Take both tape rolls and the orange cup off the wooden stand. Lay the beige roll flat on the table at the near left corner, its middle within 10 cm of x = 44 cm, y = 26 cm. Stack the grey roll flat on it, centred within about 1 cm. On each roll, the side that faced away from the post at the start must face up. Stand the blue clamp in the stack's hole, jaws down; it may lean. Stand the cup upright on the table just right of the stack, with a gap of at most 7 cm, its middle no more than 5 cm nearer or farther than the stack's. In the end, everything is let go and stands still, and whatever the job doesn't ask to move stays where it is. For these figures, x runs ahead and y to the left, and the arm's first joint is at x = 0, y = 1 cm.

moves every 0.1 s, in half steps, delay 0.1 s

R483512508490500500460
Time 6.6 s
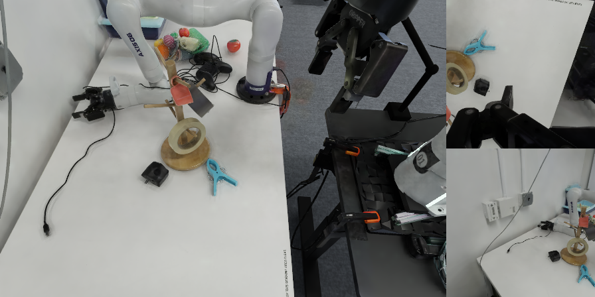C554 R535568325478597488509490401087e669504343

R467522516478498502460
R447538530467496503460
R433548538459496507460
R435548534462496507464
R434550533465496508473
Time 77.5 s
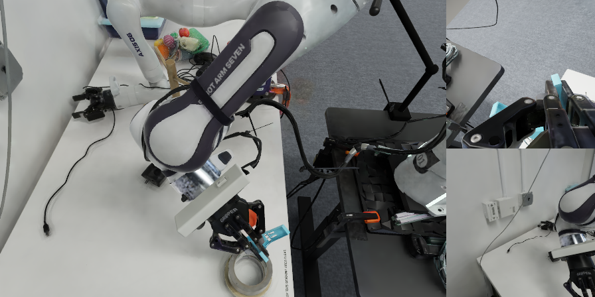C554 R520637286566550444425542449008e567530349

R464542465476504470492
R466564483485504478492
R472576497492504486492
R476576502495504491492
R478556505498502494492
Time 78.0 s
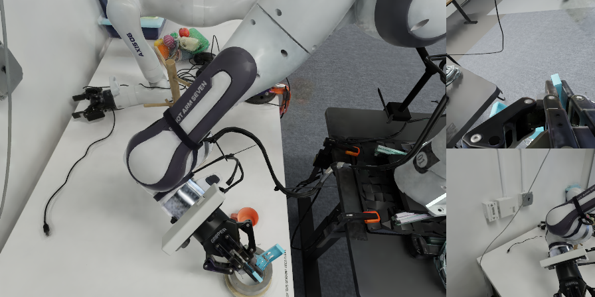C554 R518645281571536439430545445008e558544350

R481552508
R480552511
R482552512
R484552515
R485552517
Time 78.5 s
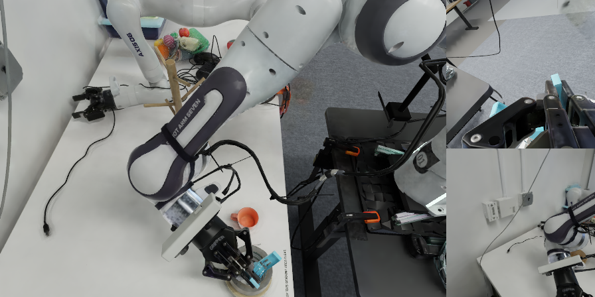C554 R518652279571533438430546445008e556551350

R484550518
R484548518
R485548520
R487548518
R487546518
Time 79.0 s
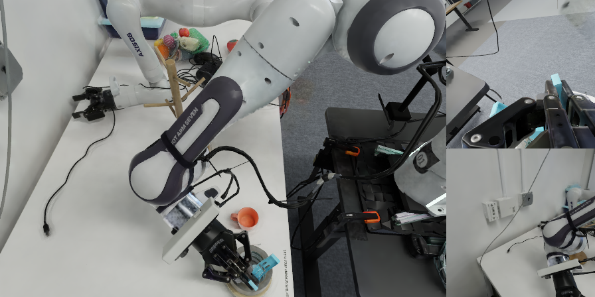C554 R517655279571532437430546445008e555554350

R487542518
R488538520505498503492
R488534520505498503492
R488532520505498503492
R488532520505498503492
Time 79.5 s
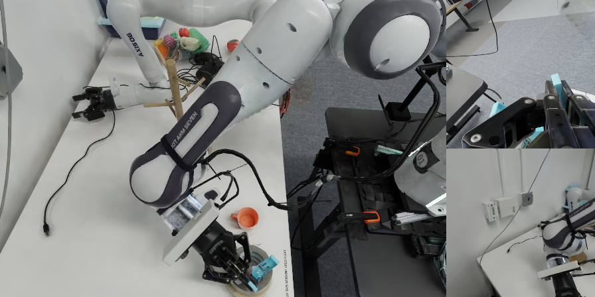C554 R517657279571532437430546445008e554556350

R488532520505498503492
R490528516
R492520509
R495510504
hold
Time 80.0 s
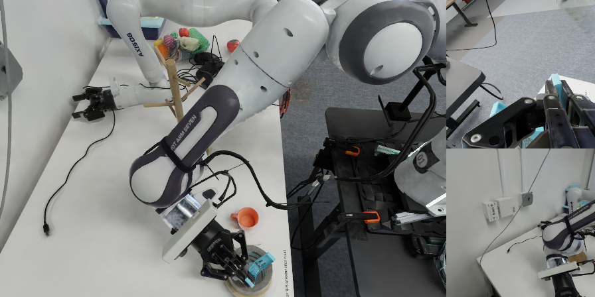C554 R516661282571534438430546445008e554558350

hold
R500496500
R502496499
R503496500
R503496500
R503496500
R503496500
R503496500
R503496500
R503496500500502500523
